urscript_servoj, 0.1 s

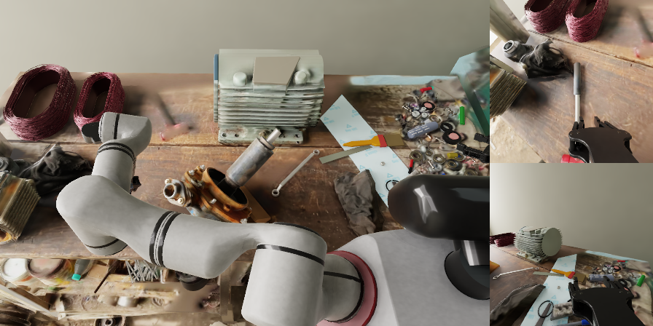R joints -12 71 -91 -101 -61 -31 118, 422 -296 172, 81 47 -35, 51 -86 0, 62. L joints -19 -52 109 64 111 70 -202, 329 619 58, 17 33 -93, 48 -85 -21, 28. Camera -135 280 780, 62 1 -78, 1 -100 0
servoj([-0.2020, 1.2382, -1.5934, -1.7709, -1.0566, -0.5491, 2.0563]) # right
rq_move(2) # right
servoj([-0.3305, -0.9151, 1.9032, 1.1223, 1.9293, 1.2133, -3.5310]) # left
rq_move(141) # left

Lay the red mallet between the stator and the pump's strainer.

rq_move(0) # right
servoj([-0.3702, -0.9321, 1.9119, 1.0321, 1.9099, 1.2273, -3.4532]) # left
rq_move(143) # left
